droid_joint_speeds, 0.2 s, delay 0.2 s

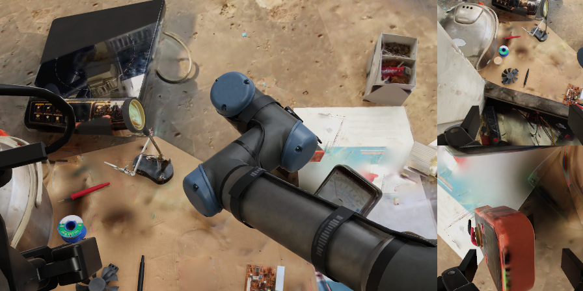R joints -66 -115 -94 -65 64 -173, 660 -252 126, 13 -42 -90, -27 86 -44, 85. L joints -75 -56 -85 -100 83 12, 318 180 591, 49 -1 -87, 0 -100 1, 88. Camera 105 57 1030, 55 -17 -82, -29 -96 0

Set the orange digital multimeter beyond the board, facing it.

[0.00, 0.00, 0.00, 0.00, 0.00, 0.00, 0.69, 0.00, 0.00, 0.00, 0.00, 0.00, 0.00, 0.00]
